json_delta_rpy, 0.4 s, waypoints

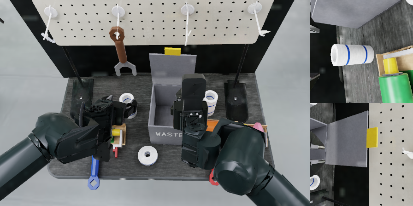R 539 -51 259, 89 1 -45, 0 -100 -1, 18. L 585 147 152, 76 -16 -63, 22 98 1, 68. Camera 145 -1 865, 52 5 -85, 1 -100 -5

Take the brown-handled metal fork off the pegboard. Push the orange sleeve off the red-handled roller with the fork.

{"right": {"position": {"x": -66.7, "y": -56.2, "z": -87.7}, "rotation": {"roll": 0.5, "pitch": 18.7, "yaw": -2.7}, "grip": 0.47}, "left": {"position": {"x": -2.4, "y": -10.7, "z": 102.9}, "rotation": {"roll": -1.3, "pitch": -3.1, "yaw": 7.0}, "grip": 0.54}}
